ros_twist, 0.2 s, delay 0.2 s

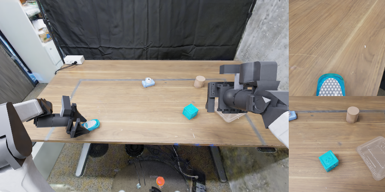R 339 -252 222, 74 -1 -67, 0 -100 1, 73. L 362 316 41, 39 -75 -54, -87 -50 7, 74. Camera 12 11 625, 69 2 -72, 2 -100 -1

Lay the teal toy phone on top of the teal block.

right_twist: {linear: {x: 0.000, y: 0.000, z: 0.000}, angular: {x: 0.00, y: 0.00, z: 0.00}}
right_gripper: {position: 0.073}
left_twist: {linear: {x: 0.009, y: -0.012, z: -0.026}, angular: {x: 0.03, y: 0.01, z: 0.00}}
left_gripper: {position: 0.074}
